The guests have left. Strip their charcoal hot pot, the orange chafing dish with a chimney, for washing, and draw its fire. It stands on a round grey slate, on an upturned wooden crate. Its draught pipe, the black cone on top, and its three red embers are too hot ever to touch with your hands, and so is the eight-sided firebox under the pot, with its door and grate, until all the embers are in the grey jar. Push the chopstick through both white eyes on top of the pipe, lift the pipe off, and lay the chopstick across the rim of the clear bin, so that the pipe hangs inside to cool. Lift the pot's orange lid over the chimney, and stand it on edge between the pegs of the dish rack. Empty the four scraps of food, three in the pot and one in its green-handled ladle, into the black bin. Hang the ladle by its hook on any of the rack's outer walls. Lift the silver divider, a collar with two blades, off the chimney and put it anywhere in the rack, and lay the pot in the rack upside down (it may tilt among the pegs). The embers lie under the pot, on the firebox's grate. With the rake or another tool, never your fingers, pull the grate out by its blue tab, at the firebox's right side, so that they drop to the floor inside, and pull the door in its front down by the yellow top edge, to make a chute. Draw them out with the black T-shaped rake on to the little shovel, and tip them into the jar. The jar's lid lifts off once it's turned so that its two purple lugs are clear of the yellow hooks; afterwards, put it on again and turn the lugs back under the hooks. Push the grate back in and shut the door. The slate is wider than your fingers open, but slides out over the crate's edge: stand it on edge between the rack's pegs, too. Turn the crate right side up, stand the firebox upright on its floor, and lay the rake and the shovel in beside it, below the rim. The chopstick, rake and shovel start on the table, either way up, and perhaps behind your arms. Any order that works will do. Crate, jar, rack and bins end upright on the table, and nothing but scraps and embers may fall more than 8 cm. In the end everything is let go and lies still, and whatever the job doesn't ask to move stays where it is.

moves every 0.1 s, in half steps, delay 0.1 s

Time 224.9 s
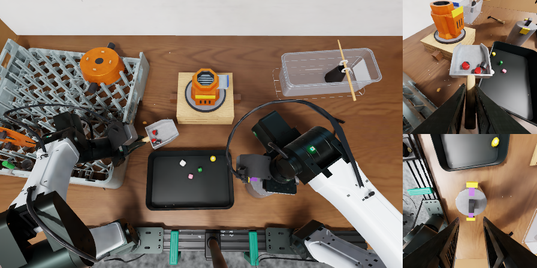C570 R542658273501600499509501600039 L455669301576555534541500409014

hold
R503522502500502500500
R508542502500504500500
R516556493497506498500
R519548484491504495500
R516540484493504496500
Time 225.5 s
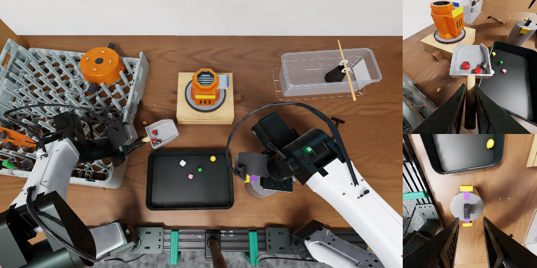C570 R541662276499600502511498599039 L455669301576555534541500409014

R514540485495504497500
R515542483493502496500
R515538483493502496500
R514528485493502496500
